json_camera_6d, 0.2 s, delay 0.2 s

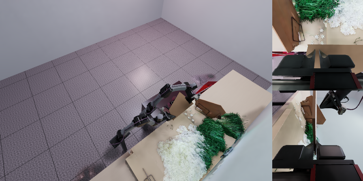R 419 287 1400, 90 -36 22, -1 -54 -84, 5. L 620 137 1449, 45 88 19, -80 48 -35, 14. Camera 1431, 0 -57 -82
{"right": {"position": [0.419, 0.287, 1.400], "rotation": [-0.426, -0.758, 0.494, -0.010, -0.541, -0.841], "gripper": 0.005}, "left": {"position": [0.620, 0.137, 1.449], "rotation": [0.399, -0.009, -0.917, -0.801, 0.484, -0.353], "gripper": 0.014}}

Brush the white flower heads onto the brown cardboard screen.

{"right": {"position": [0.447, 0.248, 1.459], "rotation": [-0.519, -0.709, 0.477, 0.011, -0.564, -0.826], "gripper": 0.000}, "left": {"position": [0.620, 0.137, 1.449], "rotation": [0.399, -0.009, -0.917, -0.801, 0.484, -0.353], "gripper": 0.014}}
